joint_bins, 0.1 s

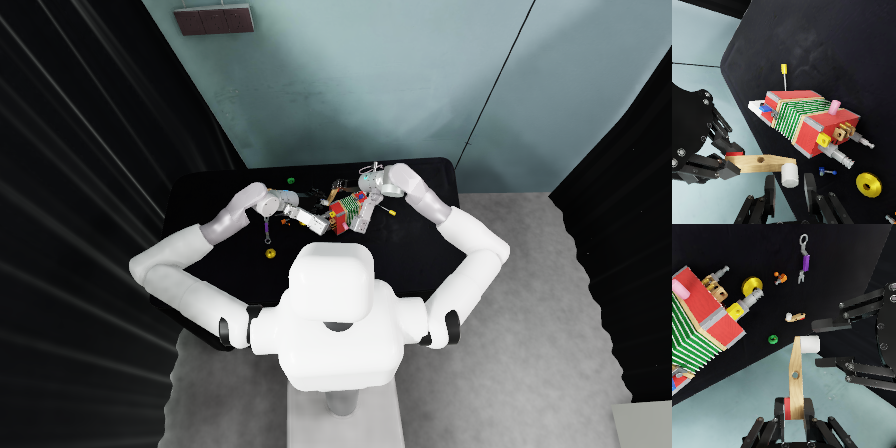R joints 71 43 -58 -104 -26 -30 60, 479 -1 301, 40 59 -71, -14 80 58, 17. L joints -83 57 76 -119 -3 15 -50, 438 53 279, 43 -57 -70, -59 42 -69, 30. Camera -193 4 1278, 48 0 -88, 0 -100 0

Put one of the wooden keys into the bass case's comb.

128 128 128 128 128 128 128 0 129 127 129 129 129 128 129 105
